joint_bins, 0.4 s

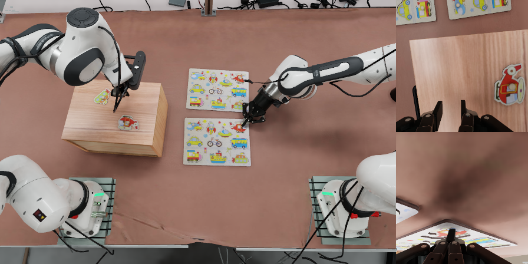R joints -33 60 57 -128 -6 142 69, 323 -153 17, -54 54 -64, -71 -70 1, 0. L joints -43 -21 12 -142 7 122 64, 369 315 269, 1 2 -100, -99 16 0, 30. Camera -52 39 1041, 31 2 -95, 0 -100 -2

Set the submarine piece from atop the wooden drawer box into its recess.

128 128 128 128 128 128 128 0 139 114 148 118 142 126 166 84
